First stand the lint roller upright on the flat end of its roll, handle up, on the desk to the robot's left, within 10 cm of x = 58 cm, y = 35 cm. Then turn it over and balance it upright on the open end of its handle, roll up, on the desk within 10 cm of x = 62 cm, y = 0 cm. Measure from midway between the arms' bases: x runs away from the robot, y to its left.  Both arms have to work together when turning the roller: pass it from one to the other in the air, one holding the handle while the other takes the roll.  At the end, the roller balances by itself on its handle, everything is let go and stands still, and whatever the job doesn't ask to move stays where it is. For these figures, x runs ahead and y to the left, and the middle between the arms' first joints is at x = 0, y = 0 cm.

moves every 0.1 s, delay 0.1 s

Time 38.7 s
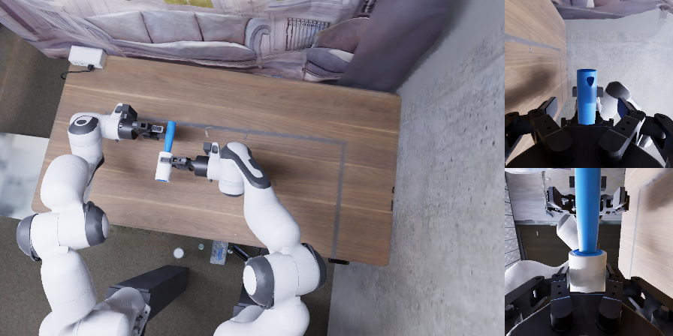C579 R424807317401500513500600495046e523727228 L423806343599500487500400500085e375738256

R546501504464502505490 L463500503
R541502507458502506490 L463500502
R536504510456501507490 L466501501500503501500
R533505513455501507490 L476502499499504502500
R532505518455501508490 L484502497499505502500
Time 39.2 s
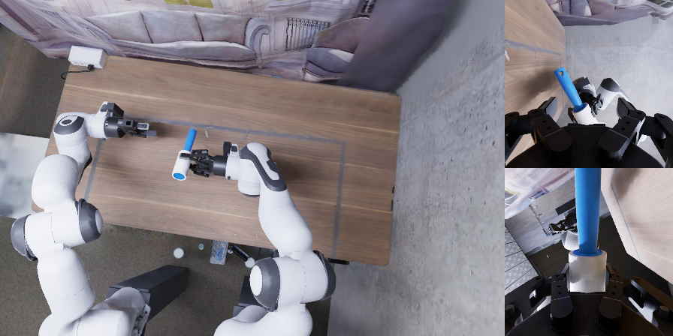C579 R440809318401501514494583445046e527726225 L410806346599498490498400499085e370741257

R533505521455501508490 L493501496499505502500
R533505524455501508490 L498501495499505502500
R533508525455502509490 L500501494499504502500
R531511526455502509490 L500501494499504502500
R527519524458502509490 L499501494499504502500
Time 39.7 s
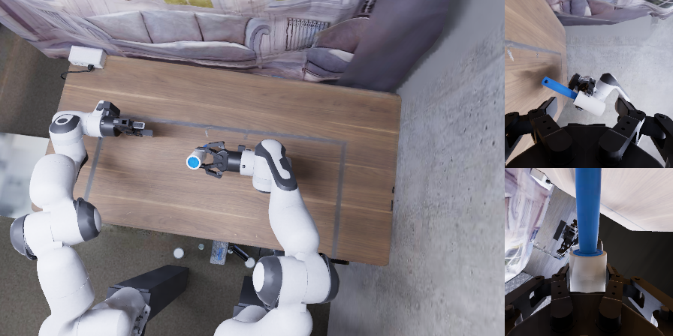C579 R453809323401504514488536407046e529728226 L409806346599499489498400499085e368743258

R524526523461501509490 L499501494499504502500
R517533521473501508490 L499501496499503501500
R510537519484501507490 L499501498
R504533516492501506490 L499501499
R500527514497501505490
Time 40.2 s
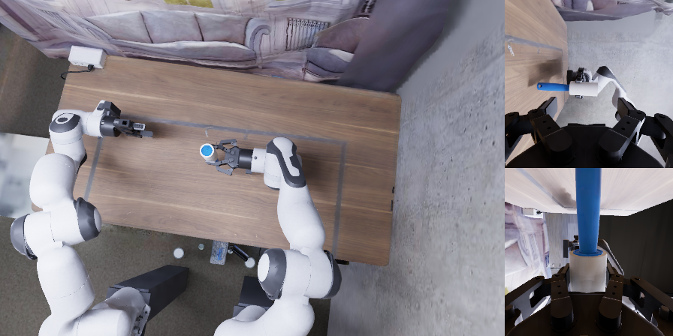C579 R460818326401503514486501401046e531733229 L409806345599500485500400500085e368743258

R498521512499500504490
R499517512500500503490
R500515512
R500515512
R500513511500501503490
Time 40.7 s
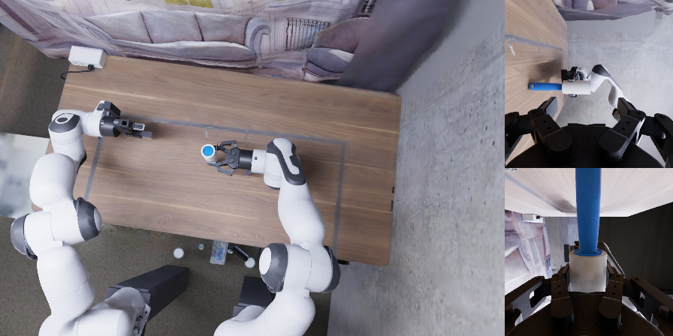C579 R460823326401503514486499401046e532738231 L408806345599500485500400500085e368743258

R500511510500501503490
R500510510501501503490
R500508510501501503490
R500508511501501503490
R500508511501501503490
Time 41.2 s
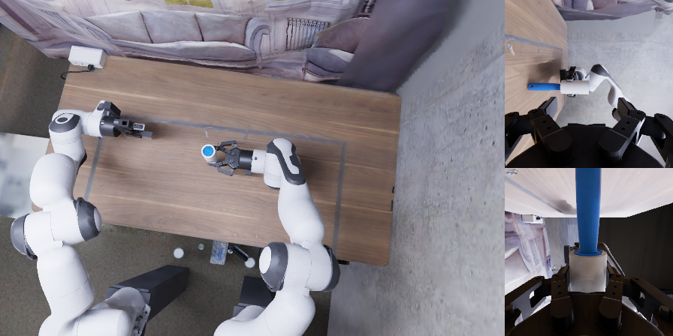C579 R460823326401502514486499401046e532739232 L408806345599500485500400500085e368743258

R500508509501501503490
R500506506
R500504503
R500501502
hold
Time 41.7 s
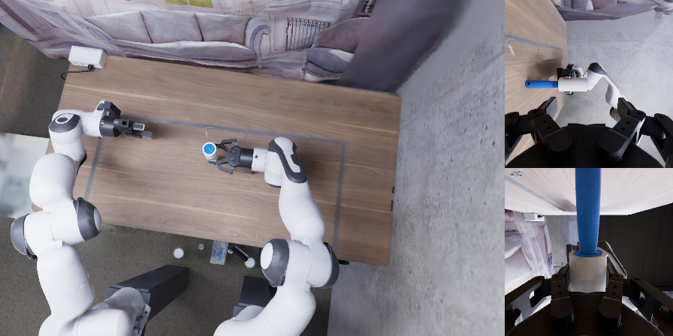C579 R460825329401499514486499401046e533743233 L408806345599500485500400500085e368743258

hold
R499502499
R499502499
R499502499
hold
R500502499
R500501498
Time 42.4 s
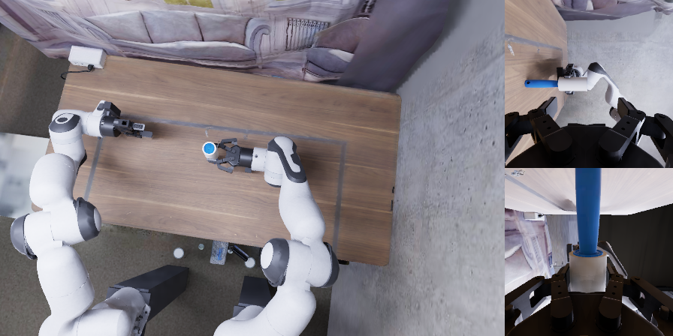C579 R460825329401499515485500401046e533743234 L408806345599500485500400500085e368743258

R501501498
R501501498
R501501499500500499539
R500500500500500499539
R500500500500500499539
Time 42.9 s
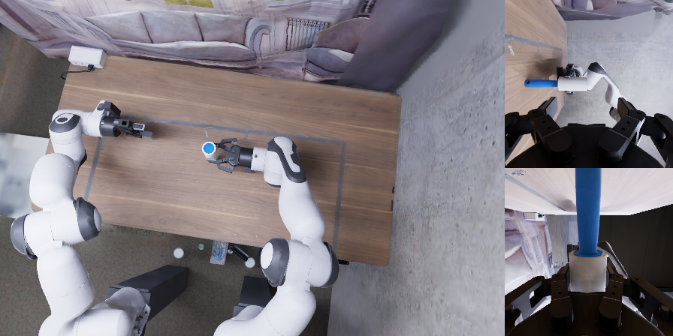C579 R460826329401500515485500401055e533743234 L408806345599500485500400500085e368743258

R500498500499500500530
R499495499499499501516
R499494499
R499494499
R500494499
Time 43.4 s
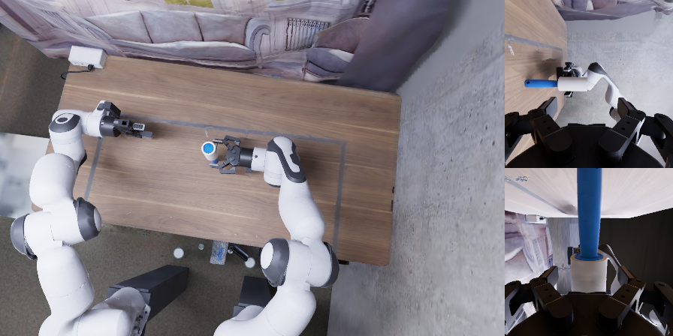C579 R460826329401501515485500401085e534743233 L408806345599500485500400500085e368743258

R503494499
R507494498
R518494497
R528494496
R543494494
R552494494
R552493494
R548492495
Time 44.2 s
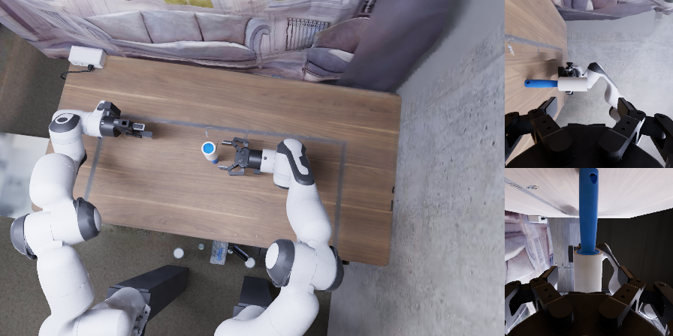C579 R473827327401501515485501401085e537743232 L408806345599500485500400500085e368743258

R534492496
R523492498
R511493499
R505493499
R503493499
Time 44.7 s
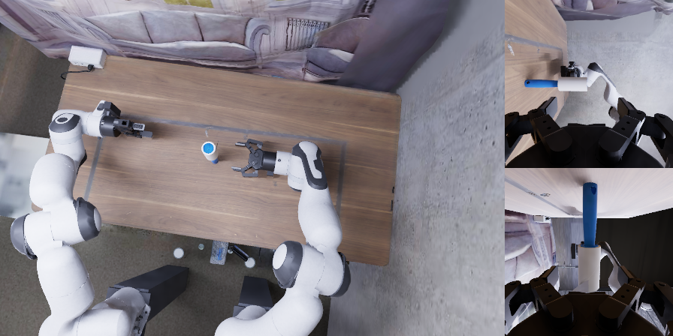C579 R481827326401500516484501401085e541743230 L408806345599500485500400500085e368743258

R503493500
R503493500
R503493500
R503494500
R503496500
R502499500
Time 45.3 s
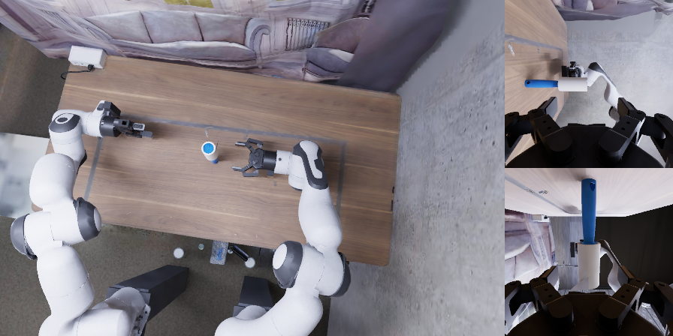C579 R482825326401499515485499401085e541743229 L408806345599500485500400500085e368743258

hold
hold
R498501499
R498501500
hold
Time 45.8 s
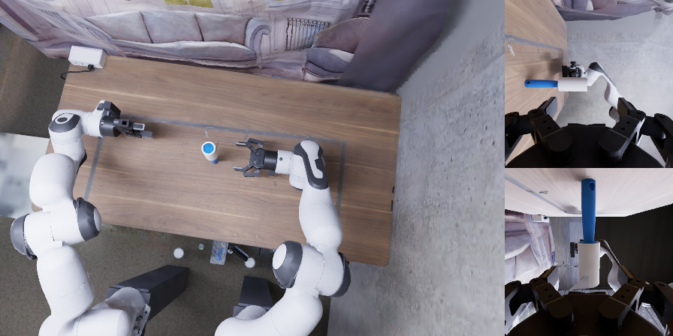C579 R482825326401500514486499401085e541743229 L408806345599500485500400500085e368743258

hold
hold
hold
hold
hold
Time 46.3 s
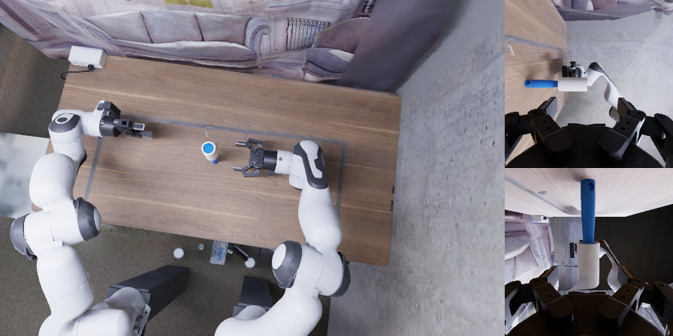C579 R482825326401500514486499401085e540743230 L408806345599500485500400500085e368743258

hold
hold
hold
hold
hold
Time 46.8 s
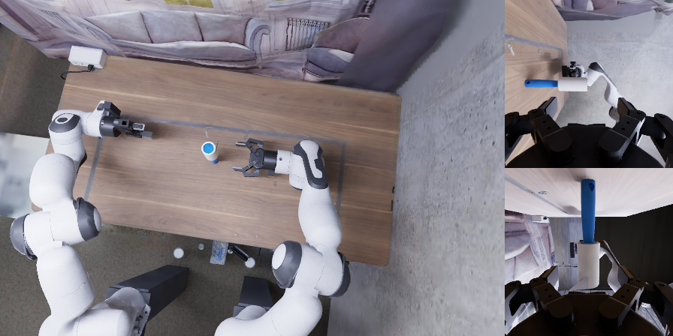C579 R482825326401500514486499401085e540743230 L408806345599500486500400500085e368743258

hold
hold
hold
hold
hold
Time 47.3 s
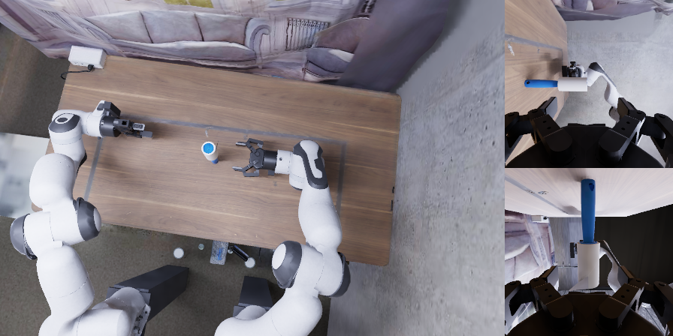C579 R482825326401500514486499401085e540743230 L408806345599500486500400500085e368743258

done
